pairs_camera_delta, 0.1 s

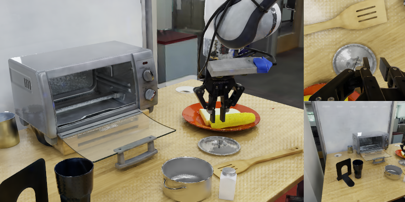R 174 44 1048, 2 94 35, -98 9 -19, 24. Camera 519, 0 -94 -34

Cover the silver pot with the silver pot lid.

position x=+17 y=-2 z=+64 rotation rx=-0.4 ry=+13.5 rz=+5.9 grip=+1
